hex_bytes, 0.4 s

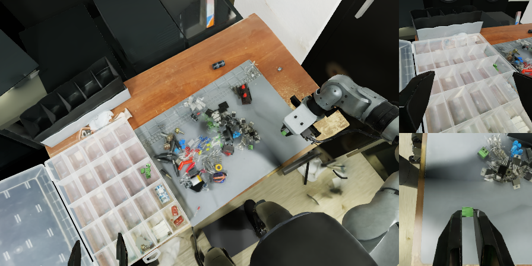R 221 689 218, -40 88 -26, -59 -3 80, 10. L -212 593 -49, -14 25 96, 99 -6 16, 82. Camera 748, -1 96 30, 100 1 0

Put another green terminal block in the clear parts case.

CB29C3A5A5F37448E2FFF800800800800800800000
